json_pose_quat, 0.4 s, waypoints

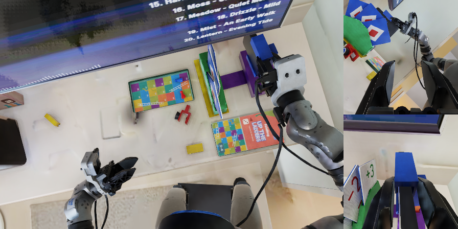R 395 -126 210, 89 33 -31, 34 -94 -2, 25. L 167 175 109, 44 -82 37, -68 -4 73, 34. Camera 156 -6 850, 18 12 -98, 3 -99 -12
{"right": {"position": [0.395, -0.126, 0.210], "rotation": [0.108, -0.798, -0.137, -0.577], "gripper": 0.025}, "left": {"position": [0.167, 0.175, 0.109], "rotation": [0.692, 0.559, -0.048, 0.454], "gripper": 0.034}}

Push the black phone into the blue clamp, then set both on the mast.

{"right": {"position": [0.402, -0.138, 0.220], "rotation": [0.083, -0.794, -0.119, -0.591], "gripper": 0.000}, "left": {"position": [0.167, 0.174, 0.108], "rotation": [0.692, 0.561, -0.044, 0.452], "gripper": 0.035}}
